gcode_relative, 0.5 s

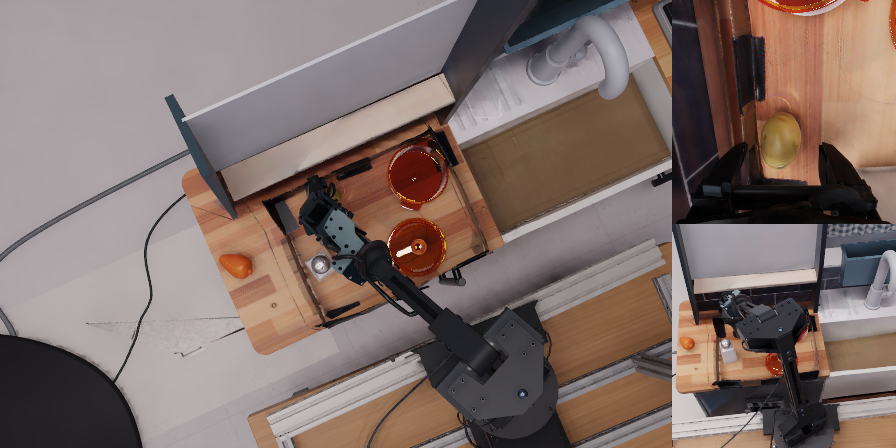R 315 133 43, 27 1 -96, -96 -1 -27, 52. Camera 222 154 1029, 6 -3 -100, -37 -93 0

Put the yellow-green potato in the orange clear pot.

G91 G1 X-3.6 Y-0.6 Z-3.8 A-0.4 B2.9 C0.3 S52.7
